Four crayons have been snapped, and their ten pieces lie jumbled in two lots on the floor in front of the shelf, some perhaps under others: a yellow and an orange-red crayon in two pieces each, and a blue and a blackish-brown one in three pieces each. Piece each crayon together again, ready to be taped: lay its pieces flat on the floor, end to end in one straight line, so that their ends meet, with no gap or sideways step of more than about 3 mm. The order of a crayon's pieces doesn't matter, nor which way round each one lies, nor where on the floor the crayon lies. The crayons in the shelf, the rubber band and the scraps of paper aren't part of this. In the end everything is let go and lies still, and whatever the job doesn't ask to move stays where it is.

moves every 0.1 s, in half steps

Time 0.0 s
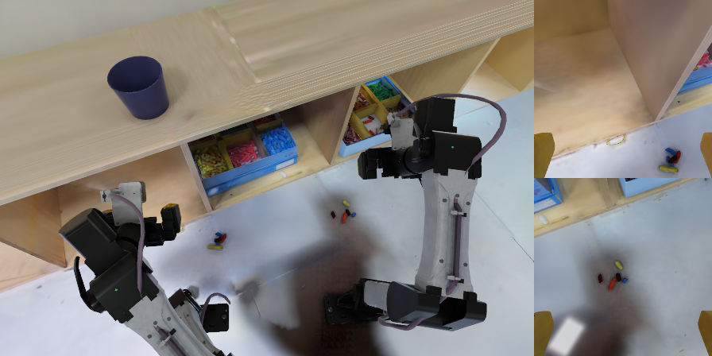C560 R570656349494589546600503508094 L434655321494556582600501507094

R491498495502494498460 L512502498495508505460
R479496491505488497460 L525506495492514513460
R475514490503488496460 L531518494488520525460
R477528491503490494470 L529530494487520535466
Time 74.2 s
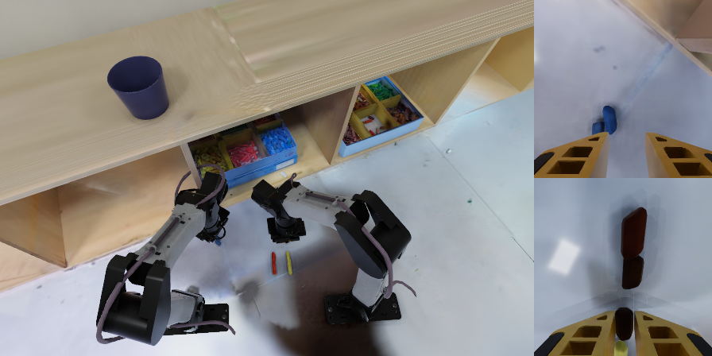C560 R515728328506600494599495511010 L460718332497599517552487584022

R506506503 L495526481490500503500
R506504503 L495524481490500503500
R506504501 L495526479488500502500
R506504501 L495526479488500502500
R506504501 L495524481490500503500
R506504501 L495524481490500503500
R506504501 L495524479488500502500
R504504503 L495526479488500502500
R504502503 L495526481490500503500
L495524481490500503500
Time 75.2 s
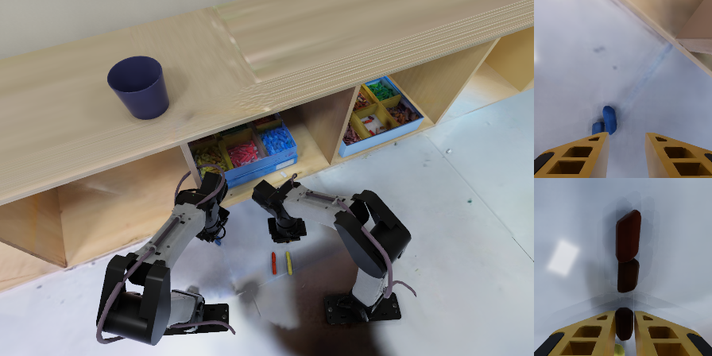C560 R516729328506600494599495510010 L459718332497599517552487584022

L495526479488500502500
L495524481488500502500
L495524481490500503500
R499500504502502500490 L521510481489496490500
R499500508504506501490 L541496482489494478500
R499500508504508499490 L553488483490492472500
R499500510506506499490 L553496479488492472500
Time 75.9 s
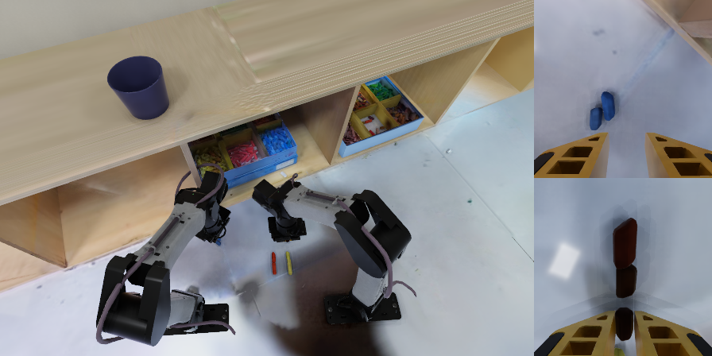C560 R516729329506600495599494509010 L462717331502599514550487586022

R499500510506504499490 L548506472485492476500
R499500510506502499490 L539516465483494479500
R499500508 L535520465482494481500
R499500506 L527520463484496486500
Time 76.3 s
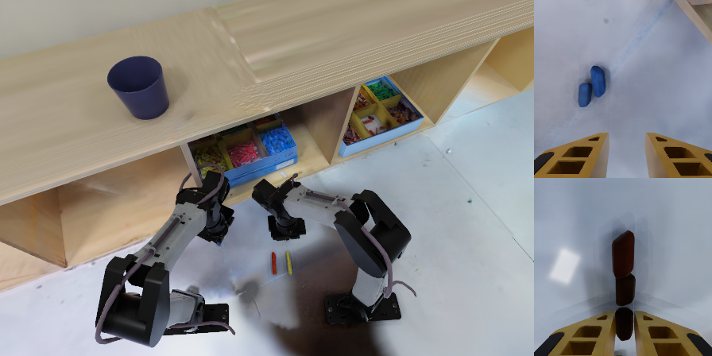C560 R516729331506600498600494507010 L467716330511599512545484588022

R499500504 L515526464483498492500
R497498506504500501490 L507528467484498498500
R497498506 L500530470484498500500
R497498506 L496534471486498502500
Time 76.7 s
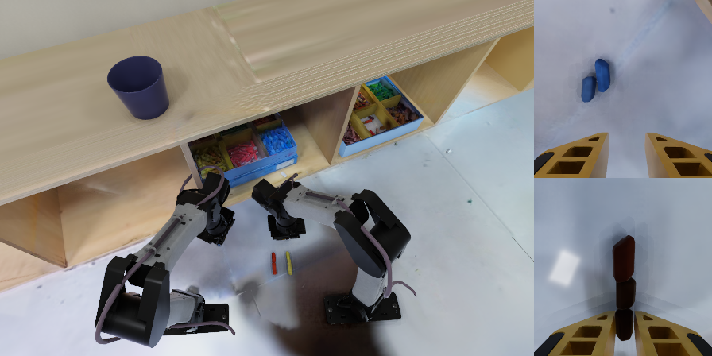C560 R516729331506600499600494507010 L467717329512599511545485588022

L496534473486498502500
L497530475486498500500
L499526480486500500500
L501526478486500500500
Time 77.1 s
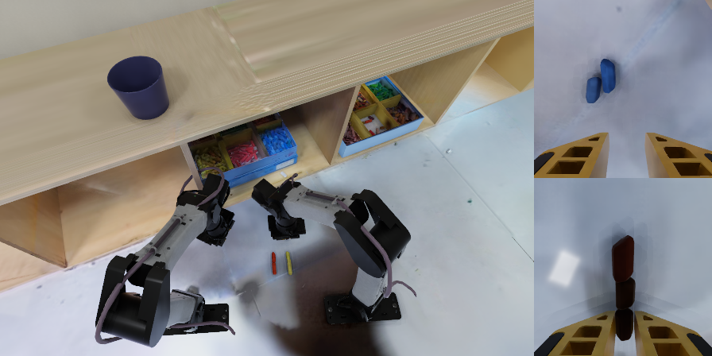C560 R516729331507600500600493507010 L467718328512599510545486588022

L501526478488500500500
L501524480488500500500
L501524478488500500500
L501524480488500500500
L501524480488500500500
L501524480488500500500
L501524480488500500500
L501524480488500500500
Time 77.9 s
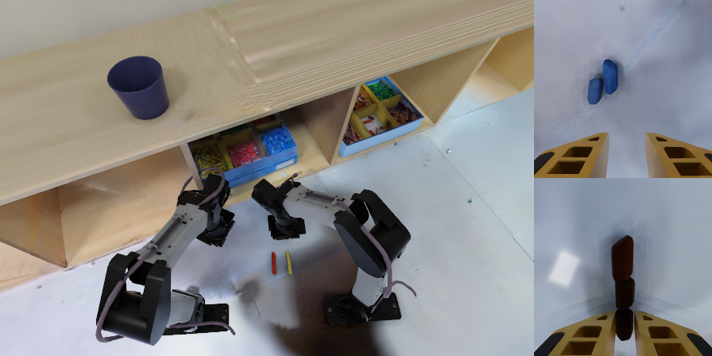C560 R516729331507600500600493507010 L467719327512599508545488589022

L501520482490500501500
L502512488494500499500
L503506492
L503504494
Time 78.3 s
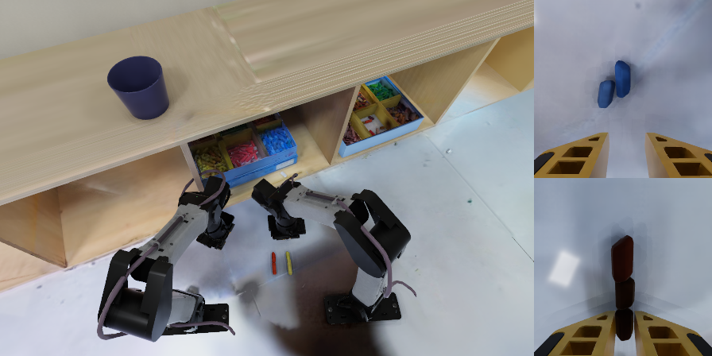C560 R516729331507600500600493507010 L467721326511599505545490589022

L503504496
L503502496
L503502496
L503502496
L503502496
L503502496
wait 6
L495510495495508503500
L489518490491516509500
L488524488488524510500
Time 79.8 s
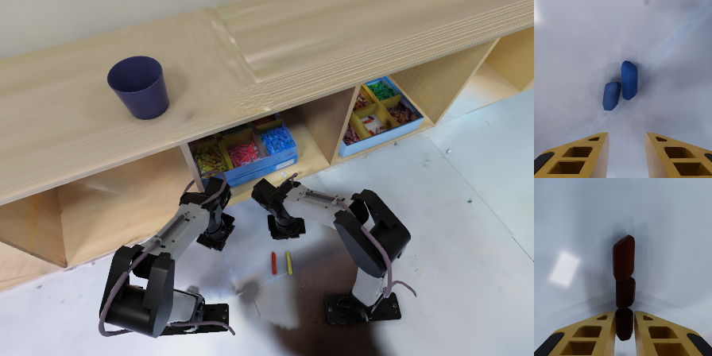C560 R516729332506600500600494507010 L466723325510599501547494588022

L486526488488528510500
L487522490491532509500
L487522492493534509500
L488518496495526509500
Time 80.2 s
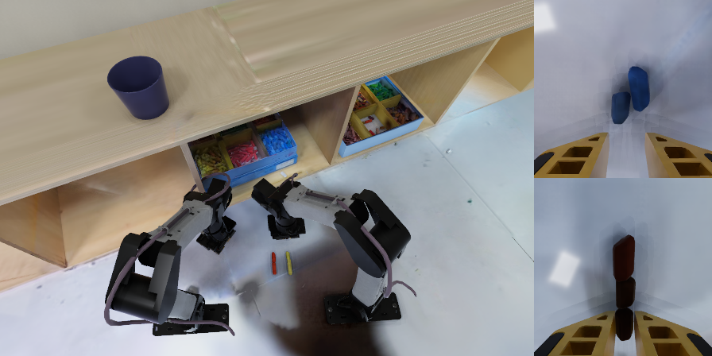C560 R516729332506600500600494507010 L466726323508599494558500582022

L488518498495518507500
L490514501497512508500
L492510501499508506500
L492506503499506506500
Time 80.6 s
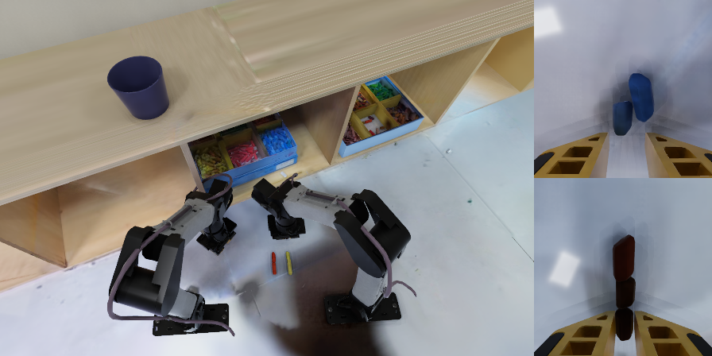C560 R516729332506600500600494507010 L466728323507599492561502579022

L492506503499506506500
L489504505501506508500
L487502506503506508500
L484502510505504511500
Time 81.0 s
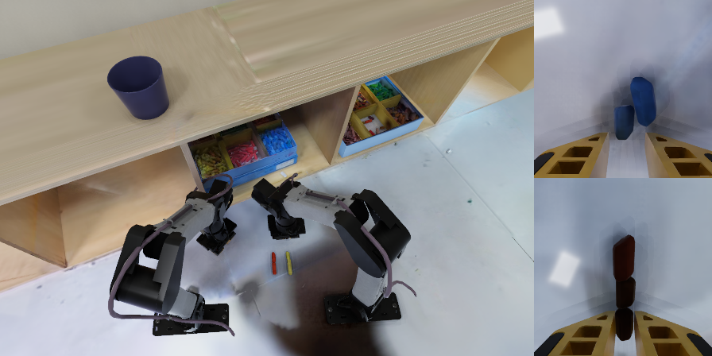C560 R516729332506600500600494507010 L465729323506599492561503579022

L480500511506504513500
L480500511506504513500
L480500511506504513500
L485500508505504511500
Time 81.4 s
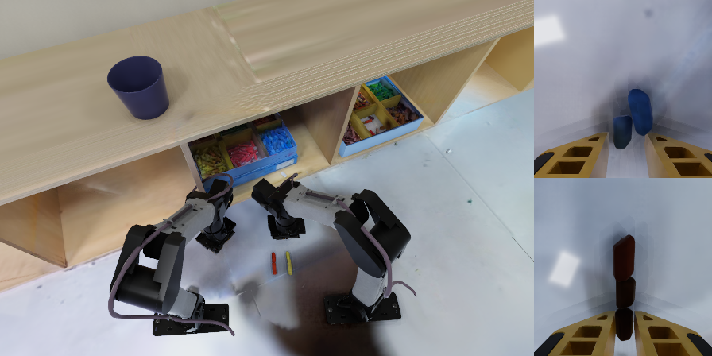C560 R516729332506600500600494507010 L464729324503600494561503579022

L487500504503504508500
L490500503501504506500
L492500503501504506500
L492500503501504506500
L492500503501504506500
L492500503501504506500
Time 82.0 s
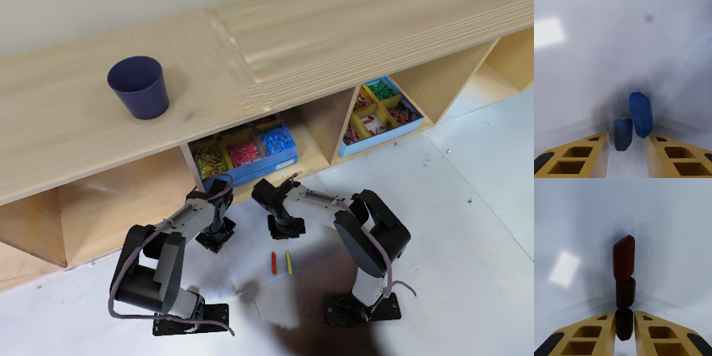C560 R516729332506600500600494507010 L463729324502600494561503579022

L492500503501504506500
L492500503501504506500
L495500503
hold
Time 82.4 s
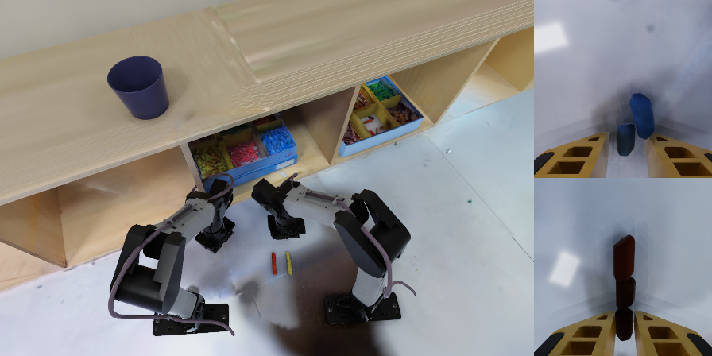C560 R516729332506600500600494507010 L462729324500600495562504578022

hold
hold
hold
R500500500500500500514 L500498502500502500478
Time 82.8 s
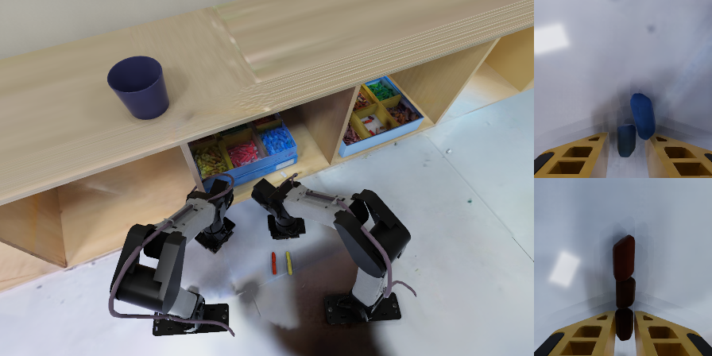C560 R516729332506600500600494507011 L462729324499600495562505578016

R500500500500500500513 L500498502500500498478
R500500500500500500510 L500498502500500498490
L500498502500500498490
L500498502500500500490
